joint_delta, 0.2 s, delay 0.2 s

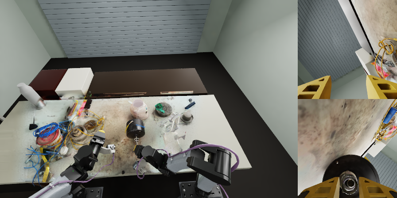R joints 63 95 27 37 16 -112, 218 14 63, 62 60 -50, -6 67 74, 18. L joints -35 44 8 22 -27 109, 272 216 162, 97 -11 -21, -14 45 -88, 36. Camera -88 -46 847, 67 -2 -75, -5 -100 -1

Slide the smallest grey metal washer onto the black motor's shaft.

R487515519497497500496 L500500500500500500501
